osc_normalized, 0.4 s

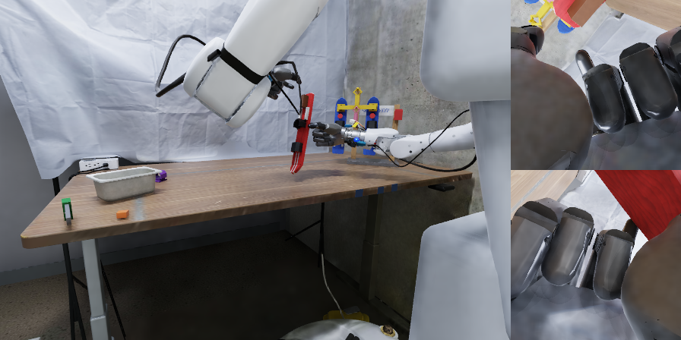R 508 -42 179, -11 98 -14, -98 -9 17, 50, tips -75 -136 221, -74 -198 222, -31 -144 124, -10 -148 122, 4 -150 111. L 503 10 326, -4 -94 -33, 97 5 -24, 33, tips -52 140 226, -51 184 228, -23 143 133, -3 147 129, 11 154 117. Camera -321 512 228, 90 -39 -20, -40 -92 0

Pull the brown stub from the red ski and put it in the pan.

[-0.023, -0.006, -0.083, 0.034, 0.094, -0.057, 0.92, 0.000, 0.000, 0.000, 0.000, 0.000, 0.000, 0.000, 0.000, 0.000, 0.000, 0.000, 0.000, 0.000, 0.000, 0.000, 0.006, -0.082, -0.198, 0.000, 0.005, -0.002, 0.30, 0.000, 0.000, 0.000, 0.000, 0.000, 0.000, 0.000, 0.000, 0.000, 0.000, 0.000, 0.000, 0.000, 0.000, 0.000]
